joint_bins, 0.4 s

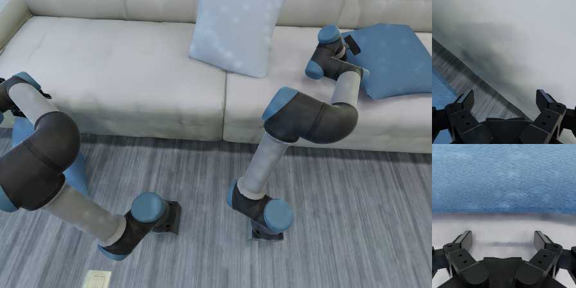R joints -207 -62 79 -136 -119 41, 685 -587 438, 16 -62 -77, -97 -25 0, 85. L joints -126 -66 78 -104 -125 9, 400 783 428, 48 -30 -82, 55 -63 56, 85. Camera -156 -19 1214, 46 3 -89, 6 -100 0

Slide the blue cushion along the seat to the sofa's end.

125 162 71 157 121 140 255 151 161 93 124 128 113 255
